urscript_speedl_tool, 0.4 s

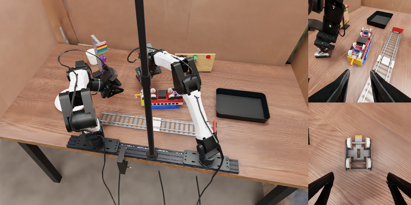R -43 847 955, -21 86 45, 90 0 43, 84. L -159 726 727, 83 45 33, 36 1 -93, 32. Camera 919, 0 75 66, 100 0 0

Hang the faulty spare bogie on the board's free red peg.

speedl(in_tool([-0.004, 0.001, 0.029, 0.00, 0.00, 0.00]), a=5) # right
rq_move(14) # right
speedl(in_tool([0.000, 0.000, 0.000, 0.00, 0.00, 0.00]), a=5) # left
rq_move(163) # left
